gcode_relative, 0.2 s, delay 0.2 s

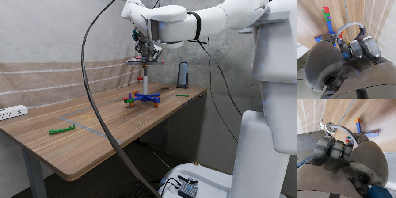R 574 -97 270, 48 12 -87, 12 -99 -7, 7, tips -44 -153 229, -42 -165 228, -20 -142 134, 1 -143 131, 21 -149 123. L 513 121 276, 47 14 -87, 40 -91 7, 16, tips -63 152 217, -62 176 217, -32 149 122, -11 151 120, 9 157 112. Camera -16 916 329, 50 -82 -27, -85 -52 0

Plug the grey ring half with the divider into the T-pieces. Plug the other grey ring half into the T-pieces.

T1 G91 G1 X-7.9 Y-0.5 Z0.5 A-0.2 B-0.1 C-3.9 S0.0
T2 G91 G1 X-15.4 Y-6.0 Z26.4 A0.0 B0.0 C0.0 S23.8
